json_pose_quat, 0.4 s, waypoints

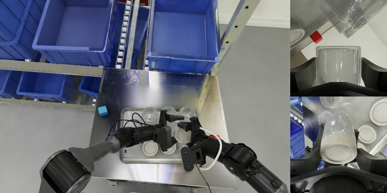R 266 -73 191, 47 46 -75, -73 -28 -63, 72. L 311 -69 134, 30 -92 -26, 78 8 62, 74. Camera 73 58 819, 48 3 -88, 7 -100 1
{"right": {"position": [0.266, -0.073, 0.191], "rotation": [0.343, -0.794, 0.494, -0.083], "gripper": 0.072}, "left": {"position": [0.311, -0.069, 0.134], "rotation": [0.587, 0.657, 0.443, -0.166], "gripper": 0.074}}

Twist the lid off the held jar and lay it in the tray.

{"right": {"position": [0.260, -0.075, 0.194], "rotation": [0.275, -0.880, 0.376, -0.096], "gripper": 0.057}, "left": {"position": [0.320, -0.066, 0.134], "rotation": [0.532, 0.712, 0.428, -0.165], "gripper": 0.057}}
